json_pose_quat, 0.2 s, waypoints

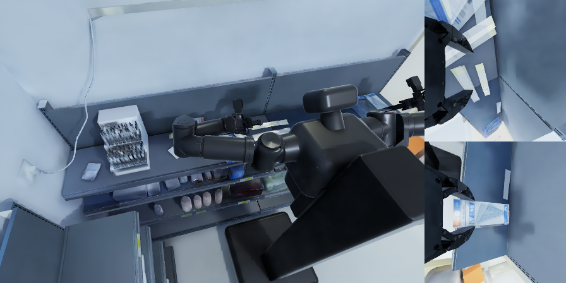R 279 -686 135, 52 3 -85, 6 -100 0, 76. L 394 88 79, 44 -58 -69, -36 -81 46, 103. Camera -367 512 1027, 59 -14 -80, -23 -97 0
{"right": {"position": [0.279, -0.686, 0.135], "rotation": [0.008, -0.961, -0.031, -0.273], "gripper": 0.076}, "left": {"position": [0.394, 0.088, 0.079], "rotation": [0.286, 0.911, -0.113, 0.274], "gripper": 0.103}}

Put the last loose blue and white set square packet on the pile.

{"right": {"position": [0.278, -0.686, 0.135], "rotation": [0.007, -0.961, -0.031, -0.273], "gripper": 0.062}, "left": {"position": [0.385, 0.159, 0.067], "rotation": [0.174, 0.944, -0.073, 0.270]}}
